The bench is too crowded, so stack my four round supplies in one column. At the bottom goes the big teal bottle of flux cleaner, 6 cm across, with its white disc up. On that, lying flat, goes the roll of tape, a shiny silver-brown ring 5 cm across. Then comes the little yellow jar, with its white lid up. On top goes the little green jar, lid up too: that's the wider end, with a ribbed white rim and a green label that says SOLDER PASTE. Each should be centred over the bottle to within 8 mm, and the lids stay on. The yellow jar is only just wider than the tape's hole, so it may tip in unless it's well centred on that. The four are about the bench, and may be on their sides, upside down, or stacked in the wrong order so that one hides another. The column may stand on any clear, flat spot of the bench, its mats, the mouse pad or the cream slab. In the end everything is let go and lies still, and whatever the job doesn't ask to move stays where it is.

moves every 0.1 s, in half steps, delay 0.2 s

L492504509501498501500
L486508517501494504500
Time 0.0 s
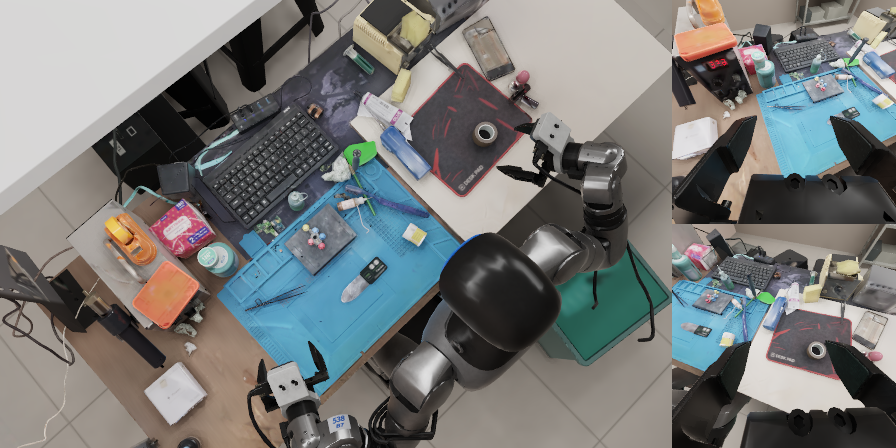C577 R579752341427560533544505589082e619749296 L479755249472557578593496537082e521754205

L481512523503492506500
L481512523503492506500
L485510519501494504500e497504506
L485510519501492504500e497504506
L488510524501494504500
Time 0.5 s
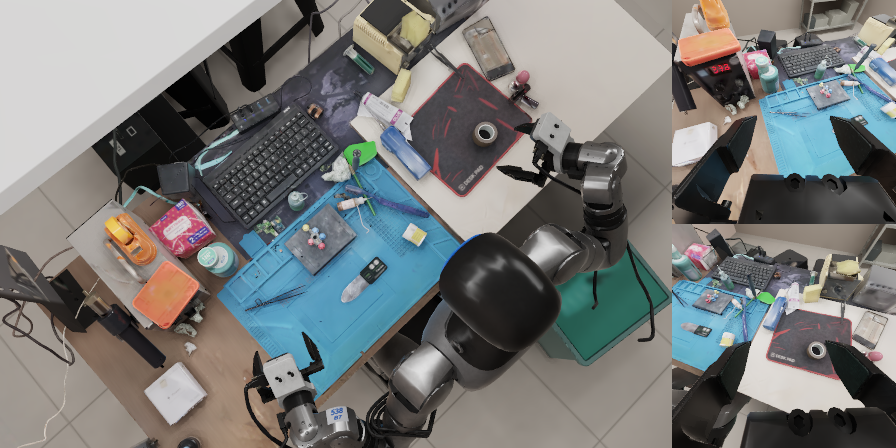C577 R579752341427560533544505589082e619749296 L475756253467554578591498541082e520757208

L482510527503494506500
L482512527503494506500
L482512527503492506500
L479510524503490506500
L479510524503492506500
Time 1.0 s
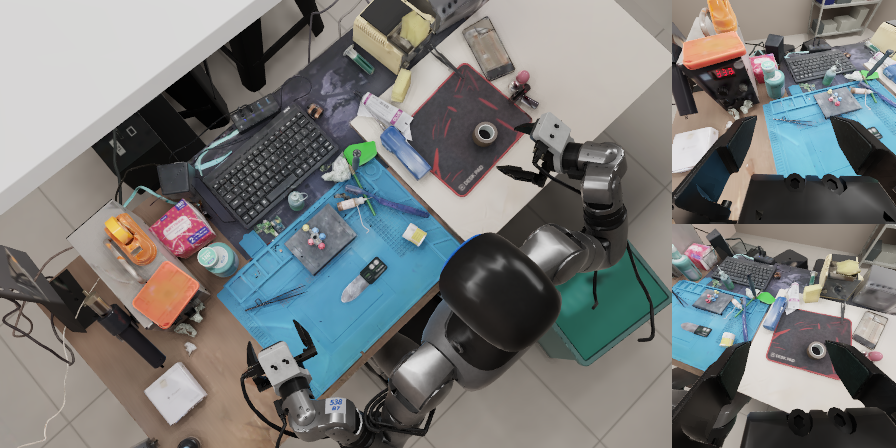C577 R579752341427560533544505589082e619749296 L472758257462551577589499545082e519759211

L486508517501494504500
L486508517501494504500
L483508520503492506500
L481508526504490507500
L478510526504490507500
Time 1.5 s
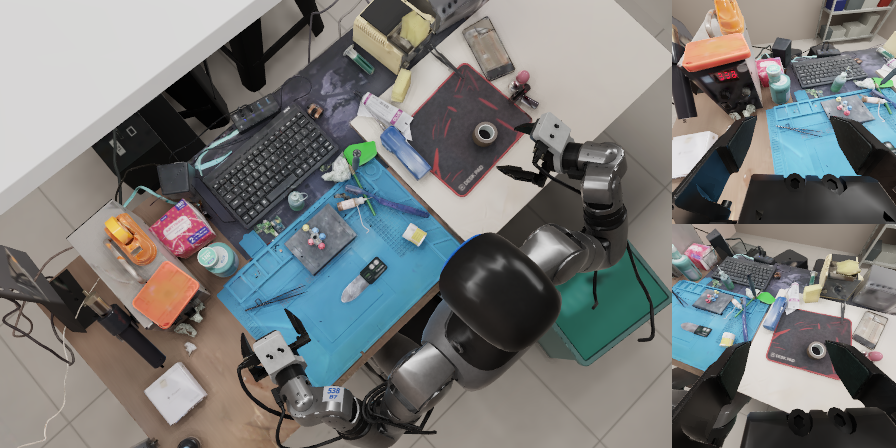C577 R579752341427560533544505589082e619749296 L468761262455548575586500552082e519762216

L479508527504490507500
L479510527504490507500
L479508527504490507500
L479506527503490506477
L479506527503490506477e496506521
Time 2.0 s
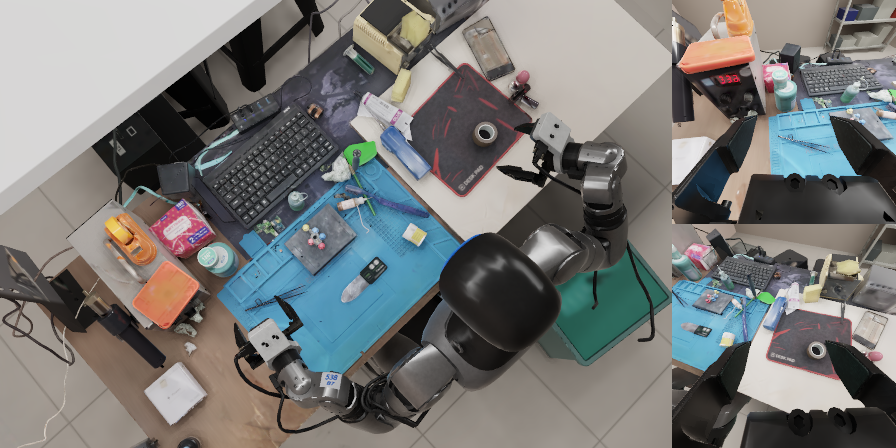C577 R579752341427560533544505589082e619749296 L464764267447543573581500559082e519766222

L481508529503490506487
L482506533504490504500
L484504537506492506500
L482504533506490506500
L484504526503490506500
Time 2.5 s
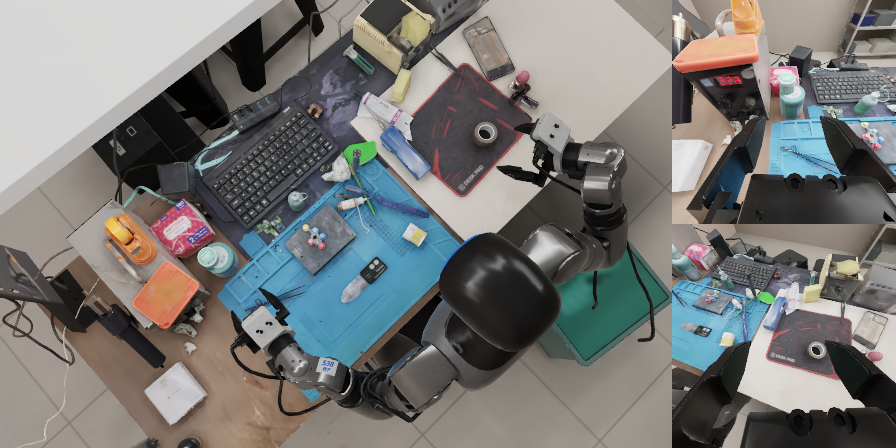C577 R579752341427560533544505589082e619749296 L459766271440541568575500566060e519767227

L482500527503490506500
L482502527503490506500
L482502530504490504500
L484500529503490506500
L485498527503492506500
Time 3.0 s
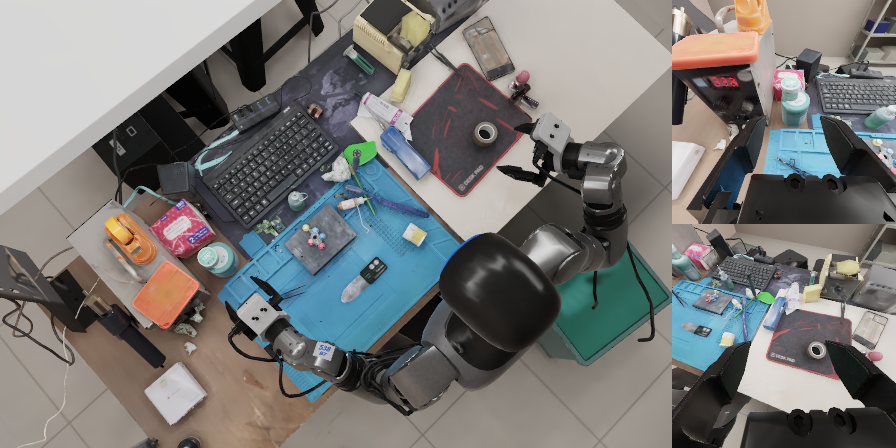C577 R579752341427560533544505589082e619749296 L455769277433539563568499573060e520769234

L489498526503494506500
L489496526503494506500
L491494524503494506500
L492492523503496506500
L493492521
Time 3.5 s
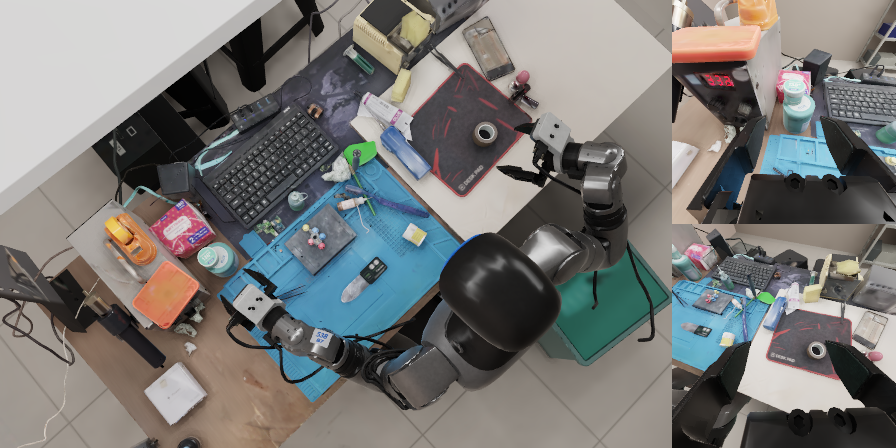C577 R579752341427560533544505589082e619749296 L451772280427538558562499579060e520769239

L493490521501498504500
L493490521501498504500
L496490521501498504500
L498490520503498506500
L498488520503498506500
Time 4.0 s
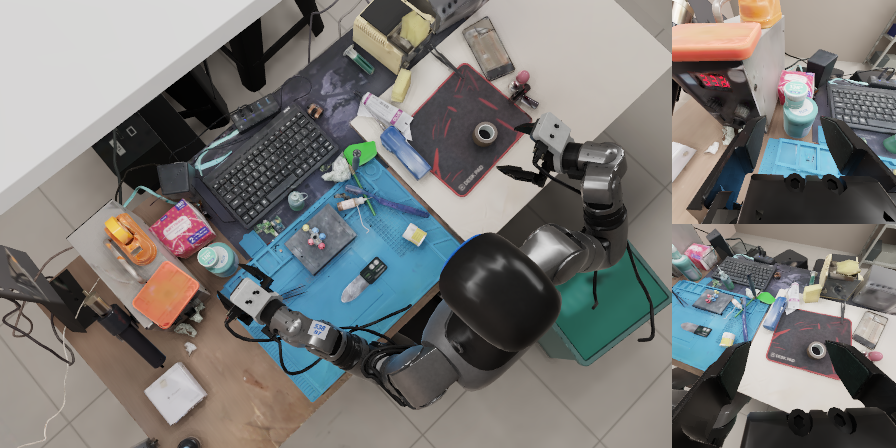C577 R579752341427560533544505589082e619749296 L449773282425538554558499581060e520769242

L495486520503500506500
L495486520503500506500
L498486520
L498484520503500506500
L496484521503500506500
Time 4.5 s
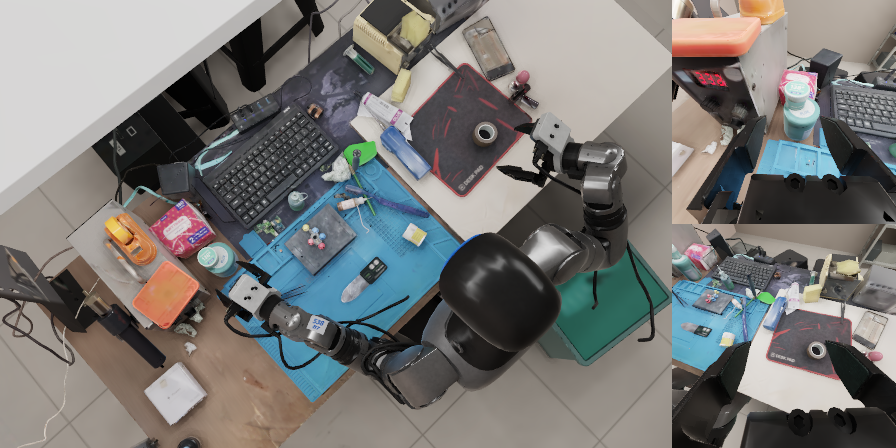C577 R579752341427560533544505589082e619749296 L448774283423538552556499583060e520769244

L496486521503500506500
L499486521503500506500
L499484521503500506500
L498484523
L498484520503500506500
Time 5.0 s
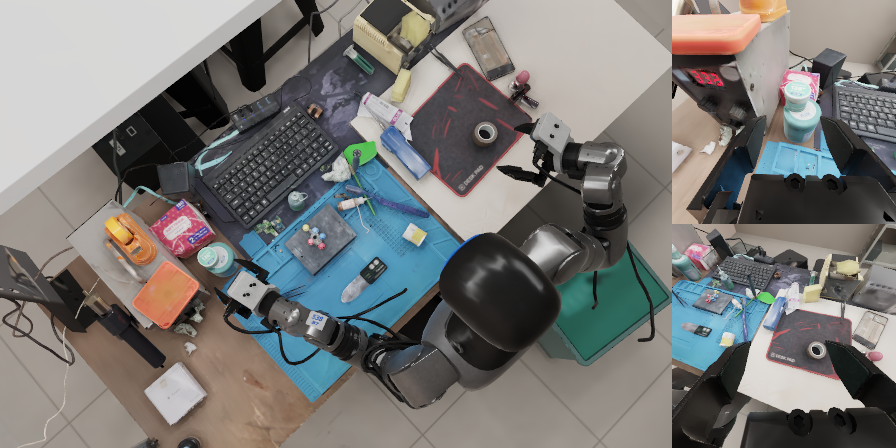C577 R579752341427560533544505589082e619749296 L447775284422538550553499584060e520769246

L499484518
L500482517504502504500
L502480518503504506500
L503480517503504506500
L502482516503504506500
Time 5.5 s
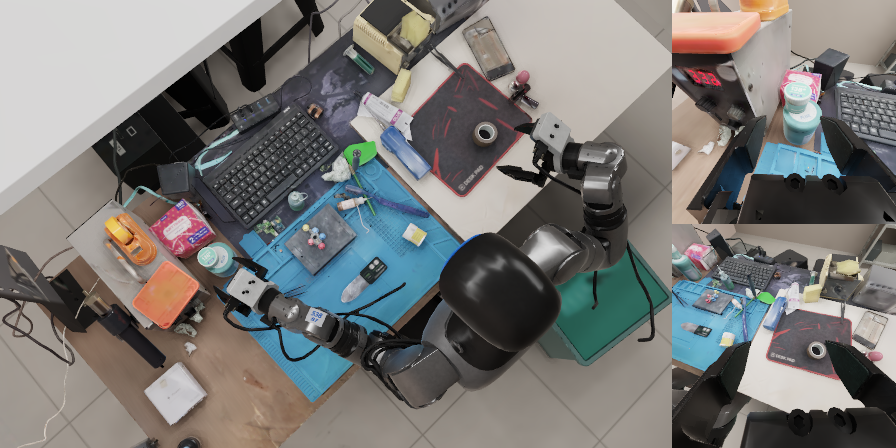C577 R579752341427560533544505589082e619749296 L447775285421538548552499586060e520769247

L502484513504504504500
L502490507
L501494504
L501496504
hold
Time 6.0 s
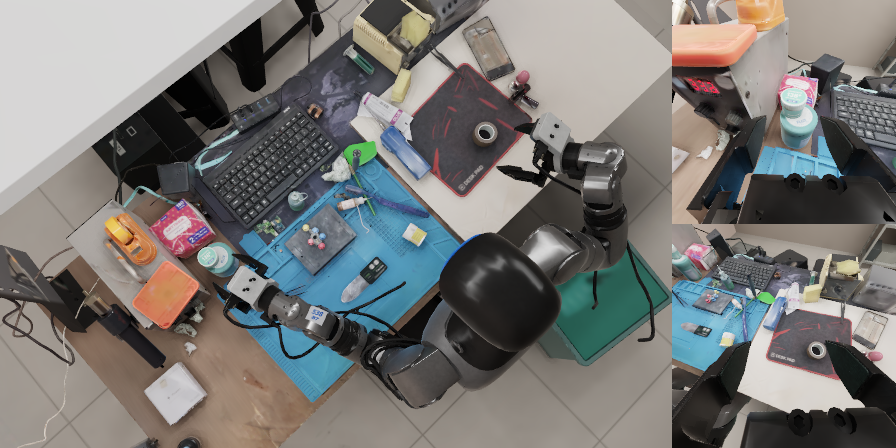C577 R579752341427560533544505589082e619749296 L447773287421536549553499585060e520769248

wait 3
L490502507
L483504512497498500500
L476510513
L477510506
L477510503
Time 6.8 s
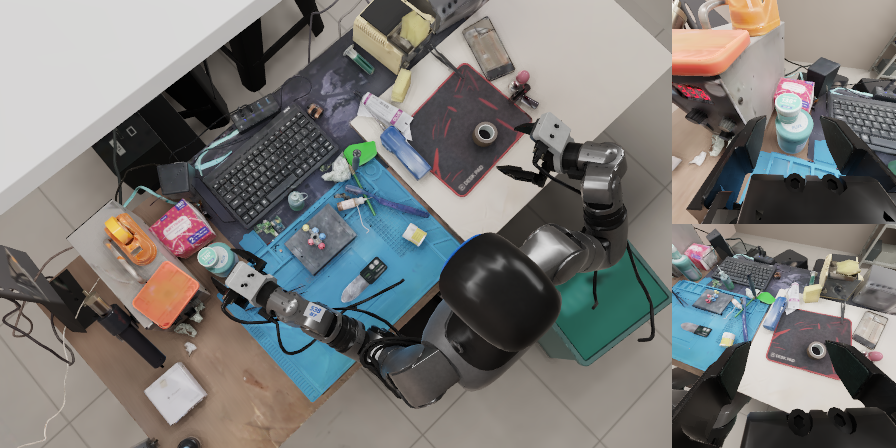C577 R579752341427560533544505589082e619749296 L446773290421535551554498584060e519768249

L479508502
L477506500
L479506499
L479506499
L483504497
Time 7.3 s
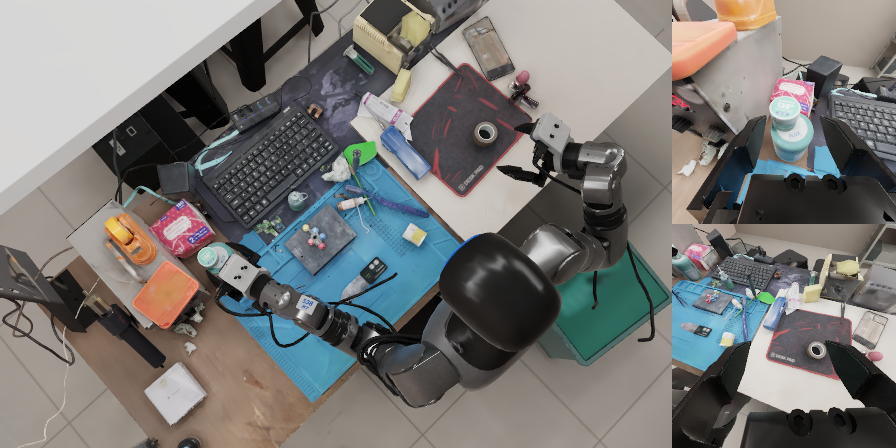C577 R579752341427560533544505589082e619749296 L443775293422536551554498584060e517767251

L483502497
L484502496
L482500496
L483500495
L484500496
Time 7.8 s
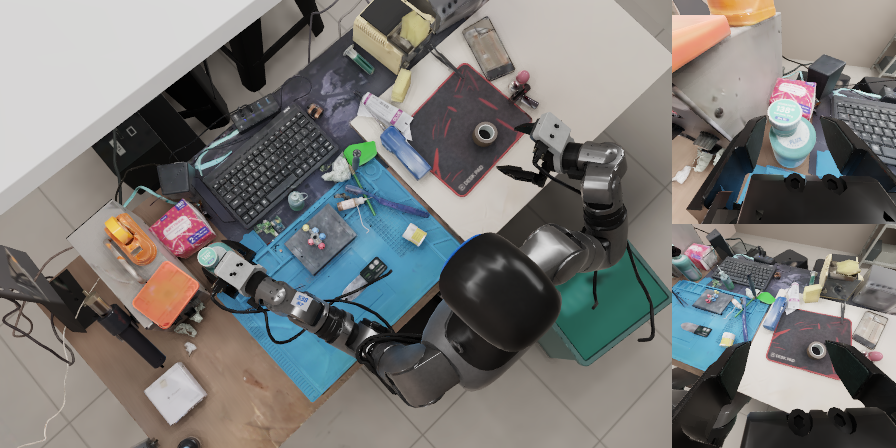C577 R579752341427560533544505589082e619749296 L440776294422536551554499584060e515766252

L486500495
L484500496
L486500495
L484500496
L486498495
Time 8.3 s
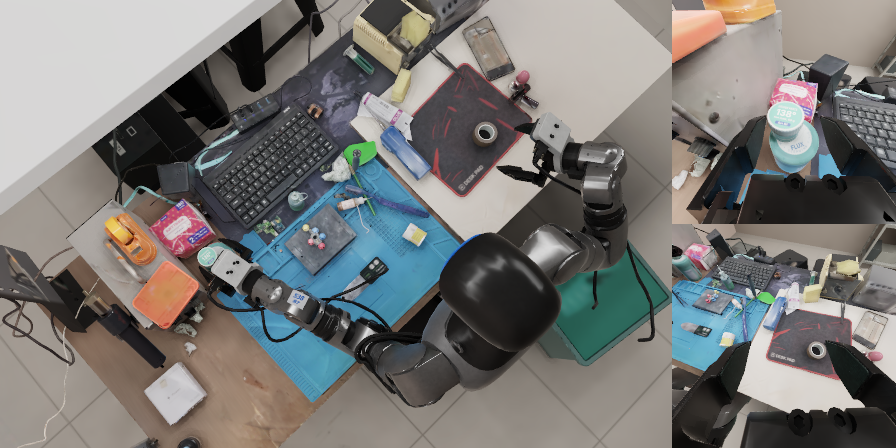C577 R579752341427560533544505589082e619749296 L439777295422536551554499584060e513765253

L486498495
L486498495
L484498496
L486498495
L487496493
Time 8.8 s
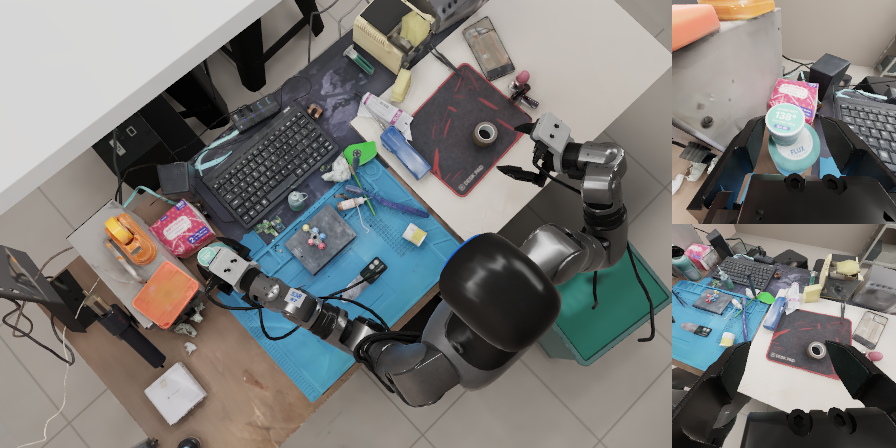C577 R579752341427560533544505589082e619749296 L438777296422536551554499584060e513765253

L489496492
L489496492
L489496492
L490494493500498503460
L493496493501498501460
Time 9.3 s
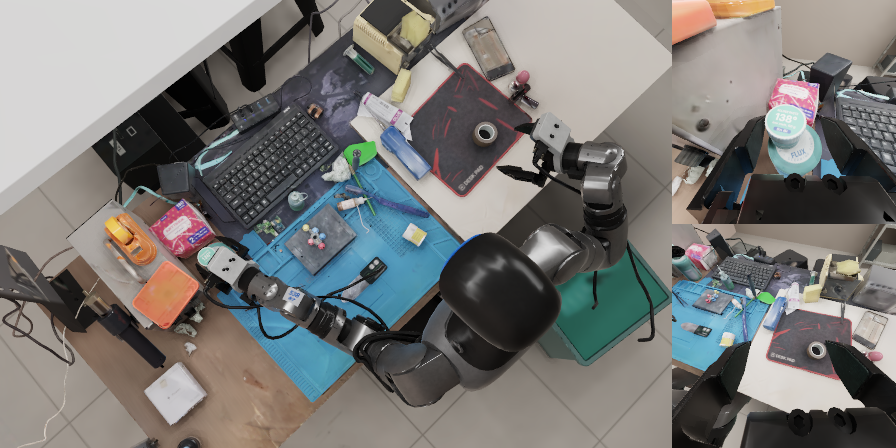C577 R579752341427560533544505589082e619749296 L437778296422536550554499584060e512764254

L497498497500498500460
L499498499500500500464
L499500499500500500464
L499498501500500500464
hold
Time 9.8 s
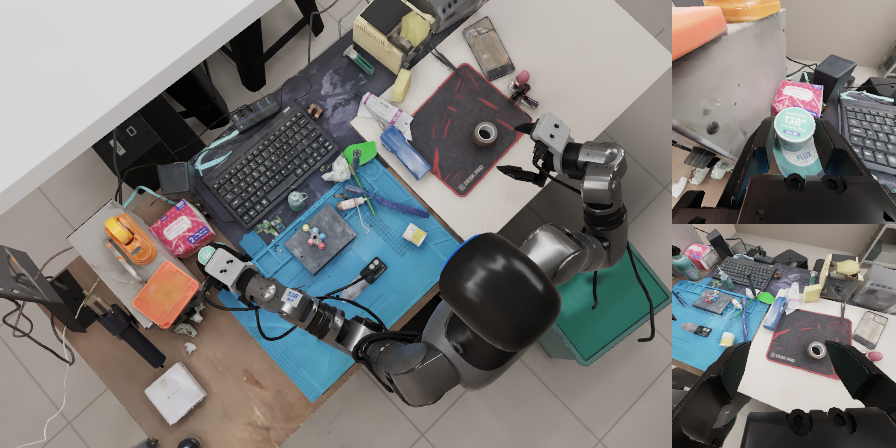C577 R579752341427560533544505589082e619749296 L436777295421536549553500585037e511764253

hold
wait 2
L514484494501506504490
L529468487500512508490
L534468482499516510490
L532476484499516507490
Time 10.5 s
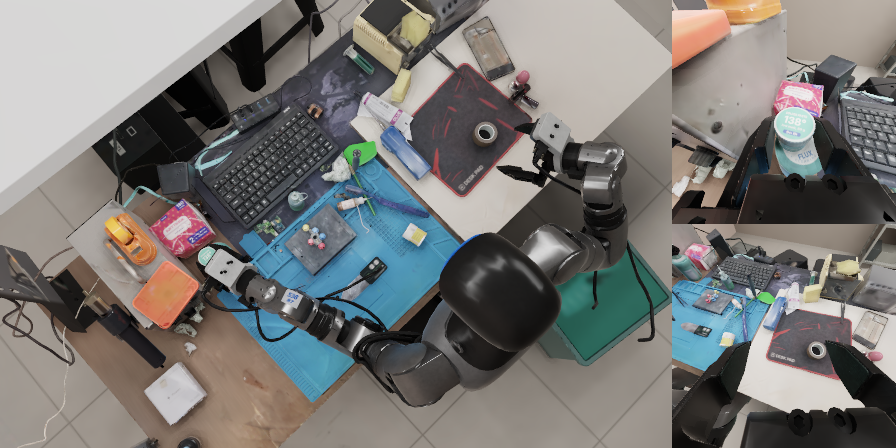C577 R579752341427560533544505589082e619749296 L436777294421536549553500585037e511764253

L527488481500514506490
L528492480501514504490
L525492480500512506490
L526490478500512506490
L519492483500510503490
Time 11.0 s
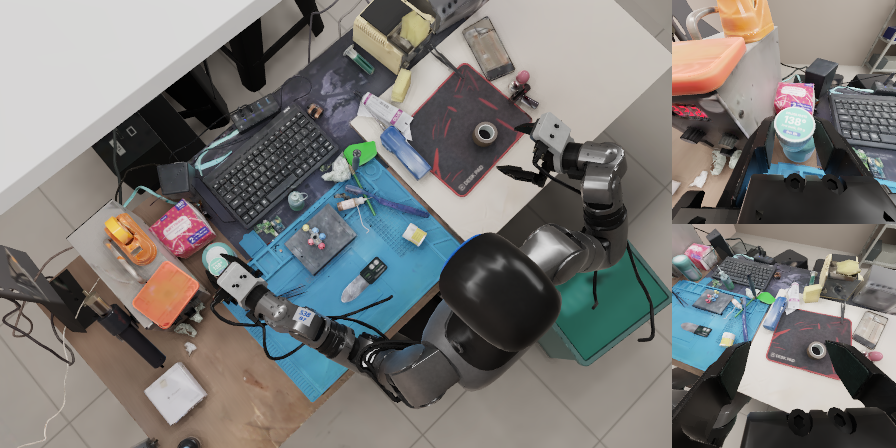C577 R579752341427560533544505589082e619749296 L443773289425532558562504578037e515768245

L519498483501508501490
L519506477500508500490
L522508471500508500490
L521506473500510503490
L521504473500508503490
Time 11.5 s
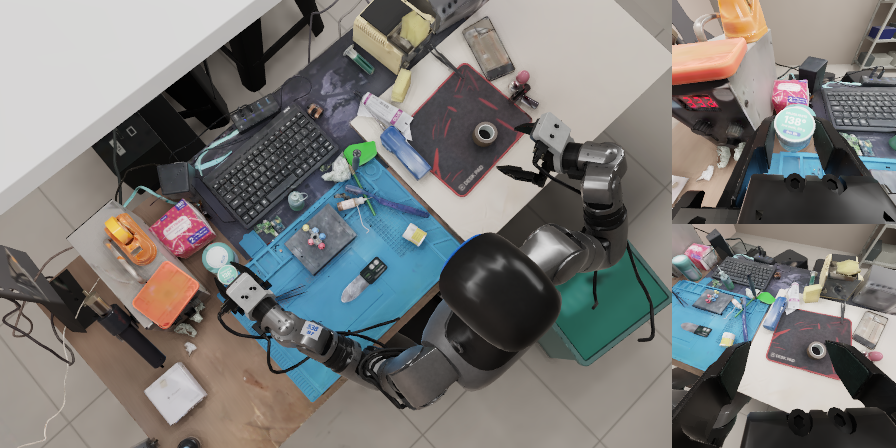C577 R579752341427560533544505589082e619749296 L447773285429531563568505573037e518769239

L521504470500508503490
L521502470501508501490
L514502477
L512506479501504501490
L515512476500506500490
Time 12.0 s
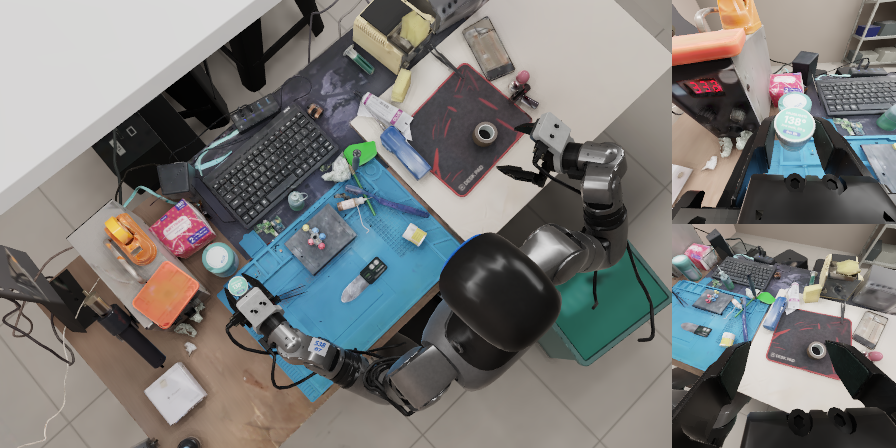C577 R579752341427560533544505589082e619749296 L452774281434531568573506568037e522769233

L519518471500506500490
L518518470500506500490
L518518470500506500490
L519522471500506497490
L519520469500506497490
